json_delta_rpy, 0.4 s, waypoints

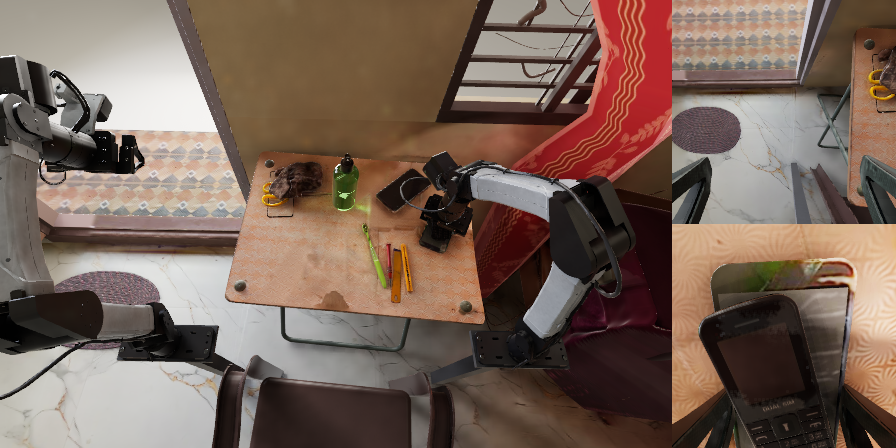R 309 -255 18, 11 -7 -99, -44 -90 2, 70. L 275 450 308, 49 2 -87, 1 -100 -1, 98. Camera -140 31 835, 48 -1 -88, 2 -100 2

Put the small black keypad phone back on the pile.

{"right": {"position": {"x": -1.6, "y": 2.2, "z": -0.7}, "rotation": {"roll": 0.5, "pitch": 0.2, "yaw": 0.0}, "grip": 0.90}}
